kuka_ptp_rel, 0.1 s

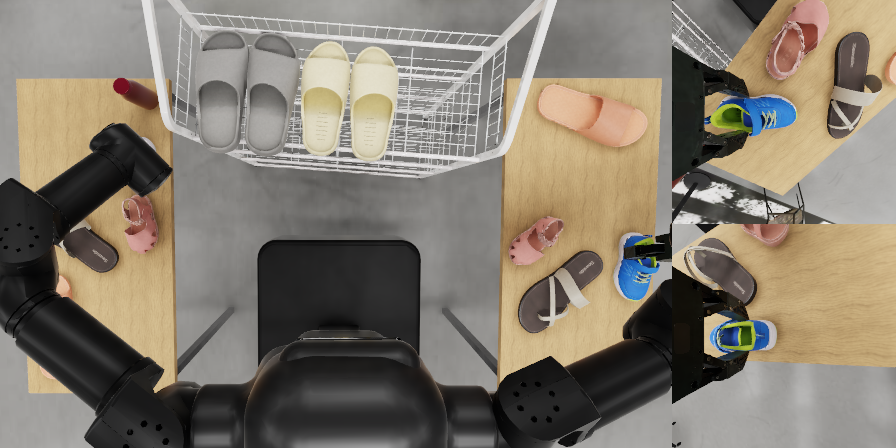R joints -42 -67 87 -34 -49 49 50, 158 -724 -38, -26 1 -97, -5 -100 0, 50. L joints -81 53 -127 -85 -111 -58 -7, 389 516 -39, 9 41 -91, 72 61 35, 61. Camera 301 7 1109, -6 1 -100, 1 -100 -1

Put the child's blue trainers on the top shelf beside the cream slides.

R: PTP_REL {A1 -0.64, A2 -2.19, A3 -0.10, A4 -3.73, A5 -0.31, A6 1.57, A7 -0.94}
R: GRIP(34.0)
L: PTP_REL {A1 -1.00, A2 0.78, A3 0.01, A4 -1.42, A5 0.02, A6 -0.91, A7 -0.04}
L: GRIP(33.6)
